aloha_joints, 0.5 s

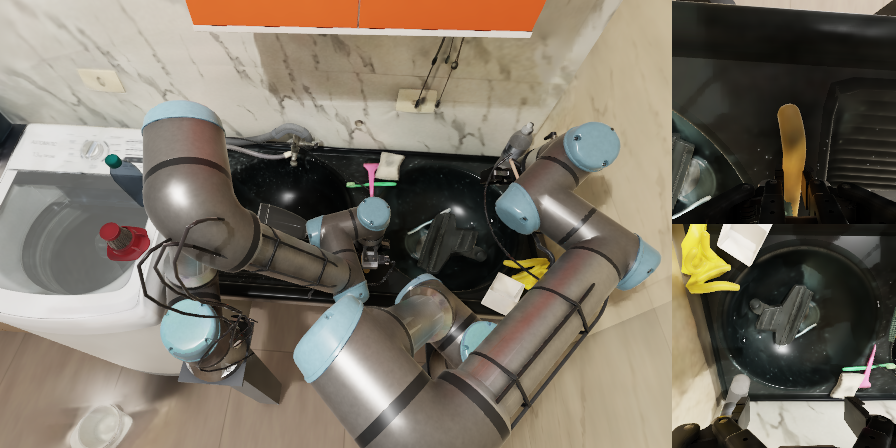R joints 45 -129 128 -109 -71 -42, 370 -367 348, 45 1 -89, -1 100 0, 87. L joints 19 -73 129 -149 -80 -73, 319 -61 41, 17 1 -98, -6 100 0, 19. Camera -184 -7 1039, 51 3 -86, 7 -100 1
[0.338, -1.276, 2.250, -2.592, -1.403, -1.282, 0.21, 0.790, -2.247, 2.234, -1.896, -1.240, -0.731, 0.99]

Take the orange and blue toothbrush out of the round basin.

[0.333, -1.287, 2.274, -2.610, -1.391, -1.292, 0.00, 0.790, -2.247, 2.234, -1.896, -1.240, -0.731, 1.00]
